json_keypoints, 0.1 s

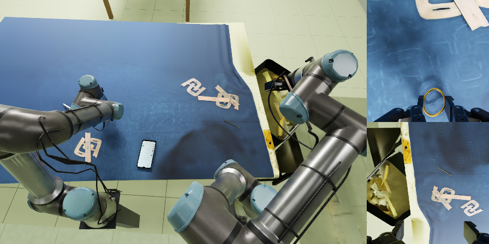R 375 -407 419, 46 1 -89, 0 100 2, 88. L 492 384 22, -1 0 -100, 34 94 0, 35. Camera -120 -37 1059, 49 0 -87, -1 -100 0
{"right": {"points": [319.5, -408.7, 525.6, 375.0, -460.7, 418.3, 375.2, -353.2, 420.2]}, "left": {"points": [493.1, 384.3, 142.1, 501.4, 410.0, 22.0, 482.8, 358.5, 22.2]}}

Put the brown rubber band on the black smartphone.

{"left": {"points": [493.0, 383.7, 163.4, 495.7, 392.9, 43.4, 488.9, 374.1, 43.5]}}
